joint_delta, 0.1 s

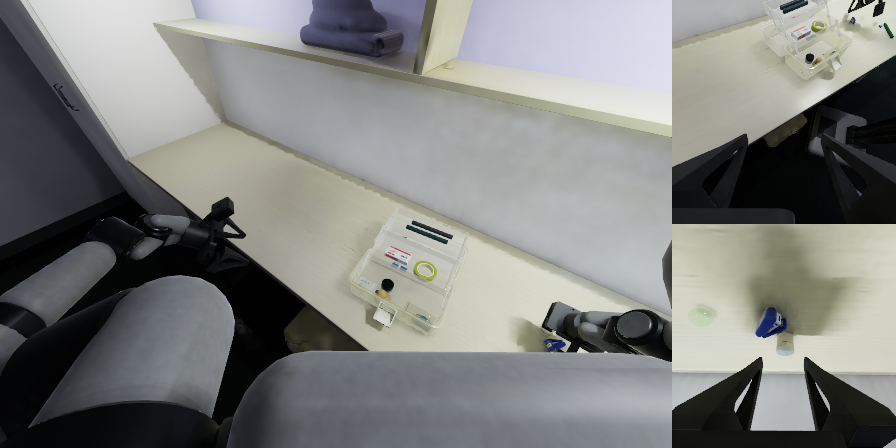R joints -26 84 -71 -94 -70 7 -20, 334 -493 55, 38 -29 -88, 61 80 -1, 50. L joints 16 75 16 -114 32 10 -67, 462 292 200, 22 -71 -67, -94 -33 4, 90. Torso joints 668. Base. Camera 62 58 683, 71 1 -71, 1 -100 0

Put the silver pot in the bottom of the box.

R506489508516498497503501 B500500500
